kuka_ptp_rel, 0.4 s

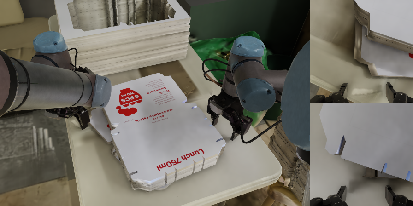R joints 90 -61 102 -129 -88 46, 592 -160 17, -3 3 -100, 71 71 0, 70. L joints 79 -60 104 -136 -92 -146, 619 310 16, 3 -3 -100, -71 -71 0, 69. Camera -6 37 734, 71 2 -71, 3 -100 0

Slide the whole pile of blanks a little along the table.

R: PTP_REL {A1 0.15, A2 -1.81, A3 3.24, A4 -1.62, A5 0.15, A6 4.58}
R: GRIP(70.2)
L: PTP_REL {A1 0.14, A2 1.84, A3 -3.26, A4 1.67, A5 -0.14, A6 4.75}
L: GRIP(69.6)
